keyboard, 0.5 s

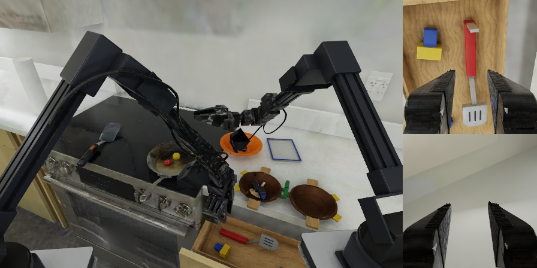R -13 361 666, -99 -4 -12, 13 -17 -98, 36. L 72 577 454, 13 99 10, 43 -14 89, 31. Camera 596, 0 54 84, 100 0 0

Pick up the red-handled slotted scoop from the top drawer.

R> a9 r8 w7 k2 q1 j6 x1 L> x1
